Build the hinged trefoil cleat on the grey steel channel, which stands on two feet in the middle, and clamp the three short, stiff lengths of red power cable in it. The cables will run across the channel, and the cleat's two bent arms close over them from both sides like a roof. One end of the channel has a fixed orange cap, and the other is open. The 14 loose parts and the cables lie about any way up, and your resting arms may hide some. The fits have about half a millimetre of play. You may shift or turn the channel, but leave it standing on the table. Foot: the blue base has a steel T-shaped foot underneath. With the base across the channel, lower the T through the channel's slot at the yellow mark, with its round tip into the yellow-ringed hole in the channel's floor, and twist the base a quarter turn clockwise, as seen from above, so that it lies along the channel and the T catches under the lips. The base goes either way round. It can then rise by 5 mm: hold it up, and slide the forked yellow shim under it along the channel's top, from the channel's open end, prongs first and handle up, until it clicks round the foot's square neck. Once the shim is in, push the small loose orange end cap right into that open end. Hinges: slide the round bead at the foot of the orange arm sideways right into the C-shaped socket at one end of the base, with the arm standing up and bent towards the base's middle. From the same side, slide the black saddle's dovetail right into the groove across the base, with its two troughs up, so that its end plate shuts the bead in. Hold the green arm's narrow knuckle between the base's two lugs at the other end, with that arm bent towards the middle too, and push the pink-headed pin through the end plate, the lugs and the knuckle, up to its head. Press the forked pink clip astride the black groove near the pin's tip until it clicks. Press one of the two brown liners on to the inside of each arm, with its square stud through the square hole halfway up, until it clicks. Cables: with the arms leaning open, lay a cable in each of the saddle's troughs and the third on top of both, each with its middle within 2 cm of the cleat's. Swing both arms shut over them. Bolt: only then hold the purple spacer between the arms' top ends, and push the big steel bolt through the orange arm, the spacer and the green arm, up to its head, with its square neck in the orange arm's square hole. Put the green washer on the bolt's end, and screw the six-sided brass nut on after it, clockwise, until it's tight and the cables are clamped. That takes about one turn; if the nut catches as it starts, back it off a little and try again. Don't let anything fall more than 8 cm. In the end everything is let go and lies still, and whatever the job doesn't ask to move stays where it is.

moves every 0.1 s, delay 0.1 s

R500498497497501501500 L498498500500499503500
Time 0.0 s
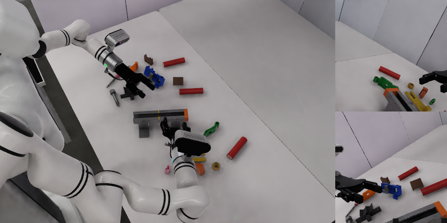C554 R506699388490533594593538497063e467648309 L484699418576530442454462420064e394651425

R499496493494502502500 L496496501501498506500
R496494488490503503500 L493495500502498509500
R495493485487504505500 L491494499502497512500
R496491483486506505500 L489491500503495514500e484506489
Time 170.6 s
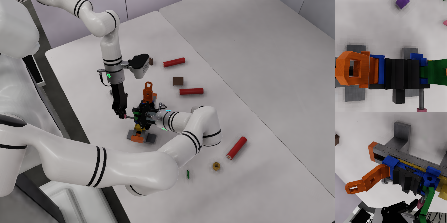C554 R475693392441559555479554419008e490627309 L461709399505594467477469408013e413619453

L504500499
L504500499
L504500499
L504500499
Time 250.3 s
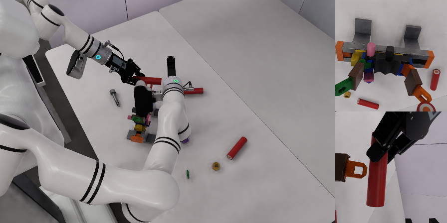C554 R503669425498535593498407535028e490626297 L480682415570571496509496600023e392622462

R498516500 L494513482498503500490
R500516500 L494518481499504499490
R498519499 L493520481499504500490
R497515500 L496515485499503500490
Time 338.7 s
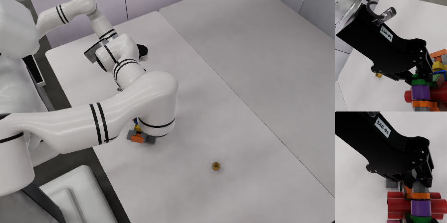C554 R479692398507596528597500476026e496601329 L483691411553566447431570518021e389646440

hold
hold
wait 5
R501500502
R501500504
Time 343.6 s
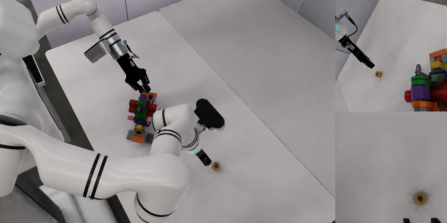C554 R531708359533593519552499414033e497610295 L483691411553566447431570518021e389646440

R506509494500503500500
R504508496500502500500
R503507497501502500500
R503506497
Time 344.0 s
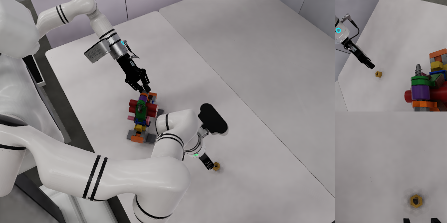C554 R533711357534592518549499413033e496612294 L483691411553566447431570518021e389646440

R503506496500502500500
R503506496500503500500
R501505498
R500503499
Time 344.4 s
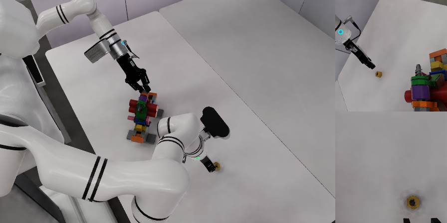C554 R535713356535592517547499412033e496613294 L483691411553566447431570518021e389646440

hold
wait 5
R505507503
R511514506
R511517509501500501500
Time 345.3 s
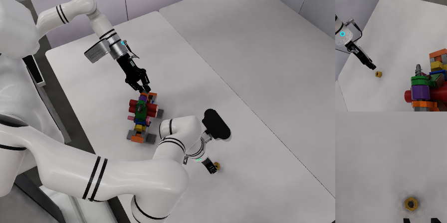C554 R537717356535592517546499411033e495615296 L483691411553566447431570518021e389646440

R509515511
R507512508
R504510507
R503509506
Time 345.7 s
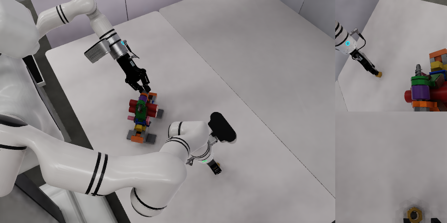C554 R541722358534592518546500411033e494619301 L483691411553566447431570518021e389646440

R502508505
R502506505
R501504504
R501504504500500500495
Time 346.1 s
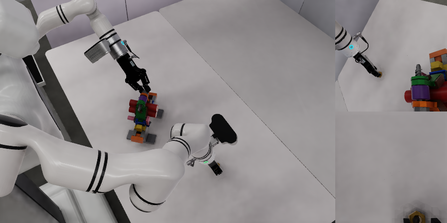C554 R542726359534592518546500411033e494621303 L483691411553566447431570518021e389646440

R502505504500499500495
R501504504
R501502503501500500493
R501501503501500500493
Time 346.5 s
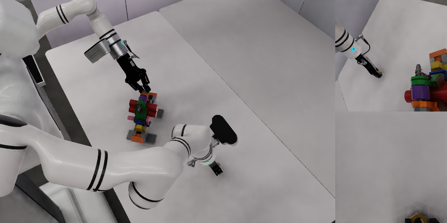C554 R542727359534592518546500411028e493622304 L483691411553566447431570518021e389646440

R500500502500500500484
R500499502500500500488
R500499502500500500489
R500499502500500500489
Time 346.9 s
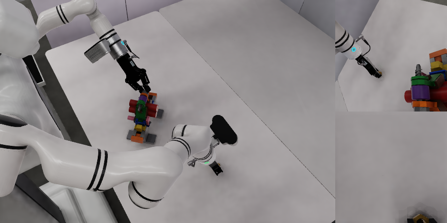C554 R542728360534592518546500411023e493622305 L483691411553566447431570518021e389646440

R500499501500500500489
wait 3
R499492501
R499484501
R491483504
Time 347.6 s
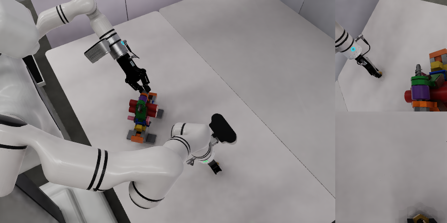C554 R541725361533593518546501411023e494621304 L483691411553566447431570518021e389646440

R480486506500499499490
R471493510
R469499507
R467502509499498500490
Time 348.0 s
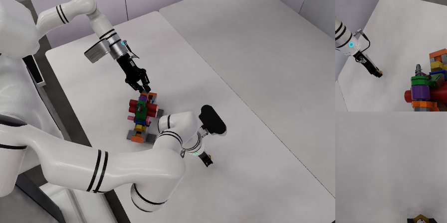C554 R531720365534592519546501411023e494620303 L483691411553566447431570518021e389646440

R479502506
R479502506
R472502507
R463502512500498500490
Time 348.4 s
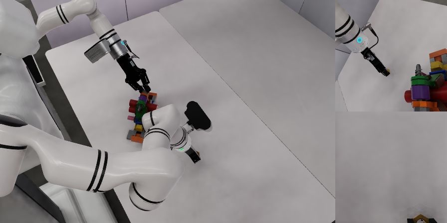C554 R523720368534592519547500412023e493621304 L483691411553566447431570518021e389646440

R478502507
R482503505
R481502505499499500490
R477502507
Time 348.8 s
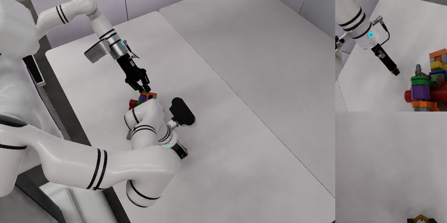C554 R512721371534592519548500413023e491625307 L483691411553566447431570518021e389646440

R485501506e494509503
R491505504e493510502
R492510501
R493510499
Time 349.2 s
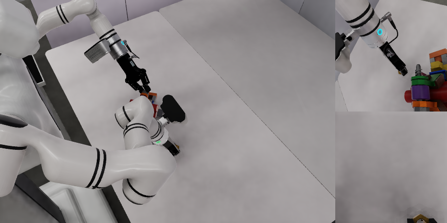C554 R508722374534592519549500413023e490628308 L483691411553566447431570518021e389646440

R496506500
R498506500
R499507499
R499509499
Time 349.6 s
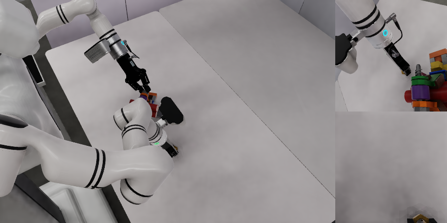C554 R506725374534592519549500413023e488630309 L483691411553566447431570518021e389646440

R499508499
R499507499
R499504499
R499502499
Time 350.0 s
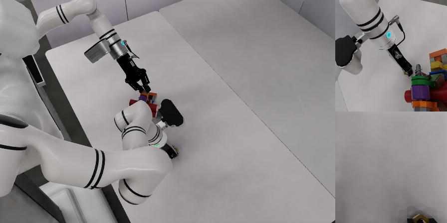C554 R507727374534592519549500413023e488631309 L483691411553566447431570518021e389646440

R499501499
R499501499
R499501499
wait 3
R500500500500500500514
R501499500500500500509
R501499500500500500506
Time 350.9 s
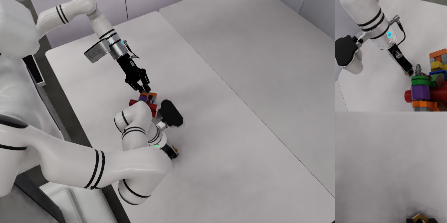C554 R506727374534592519549500413028e487631309 L483691411553566447431570518021e389646440

hold
R500498500
R500497500
R499491498
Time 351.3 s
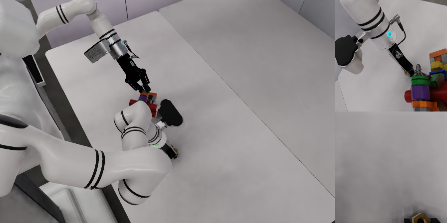C554 R506727374533592519550500413031e488630309 L483691411553566447431570518021e389646440

R497485496
R497482496499500502500
R498481496497500505500
R501481498494500509505
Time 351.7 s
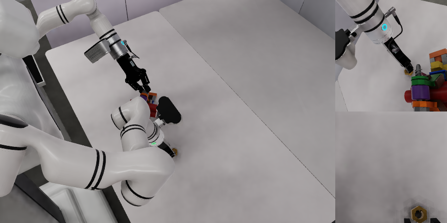C554 R503721372530594518550501413031e490628309 L483691411553566447431570518021e389646440

R502483500492500512505
R504483501492501513500
R503484501492502514500
R503486501493502512500
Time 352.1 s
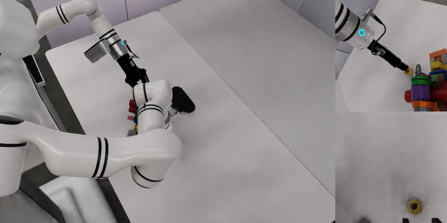C554 R503715372512599507550500414036e494620314 L483691411553566447431570518021e389646440

R501487502494501510500
R498493502497500506500
R499497503
hold
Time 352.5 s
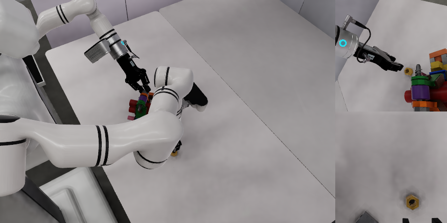C554 R503712372501600501549500413036e494616321 L483691411553566447431570518021e389646440

hold
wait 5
R503508502
R505517503
R505522504
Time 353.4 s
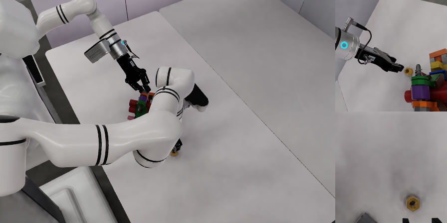C554 R505715372500600501549500413036e493617322 L483691411553566447431570518021e389646440

R504521503
R503517503
R501514502
R500512501
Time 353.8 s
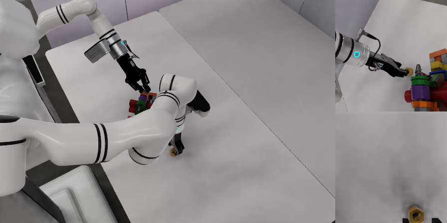C554 R506722373500600501549500413036e491621325 L483691411553566447431570518021e389646440

R500510500
R500509500
R500507499
R500506499500500499492
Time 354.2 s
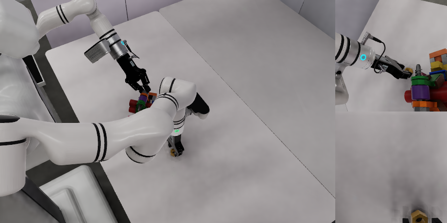C554 R506725374500600501549501413036e489622327 L483691411553566447431570518021e389646440

R501508499500500499492
R500507499500500500495
R500505498500500500493
R500503499500500500493
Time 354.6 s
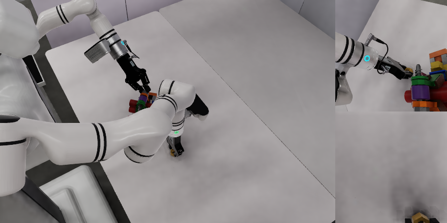C554 R506727374501600501550500413027e489623327 L483691411553566447431570518021e389646440

R500503498500500500484
R500502499500500500488
R500501499500500500489
R500501499500501500489
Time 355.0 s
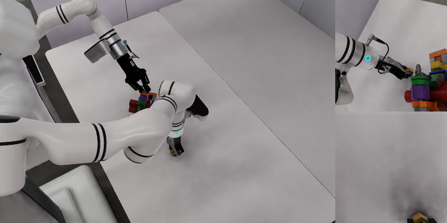C554 R506727374501600501550500413023e489623327 L483691411553566447431570518021e389646440

R500501499500501500489
hold
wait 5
R500493499
R500484500
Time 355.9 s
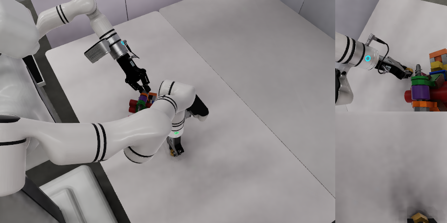C554 R506727374501600501549500413023e489623326 L483691411553566447431570518021e389646440

R500478500503503499490
R499476502507506498490
R497480500511509498490
R496483499513512497490
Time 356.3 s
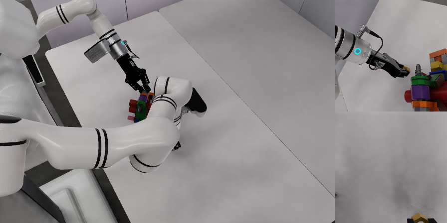C554 R503717376503599511542509410023e492621316 L483691411553566447431570518021e389646440

R494486499514512498490
R494487501514511498490
R494487501515512499490
R492487501515511500490
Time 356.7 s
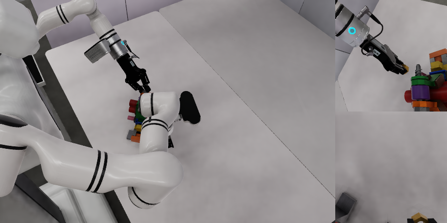C554 R500711378509594532526529408023e491624300 L483691411553566447431570518021e389646440

R493489499515512501490
R492489501515512501490e475520463
R491490500515511502490e471520465
R488490502516510503490
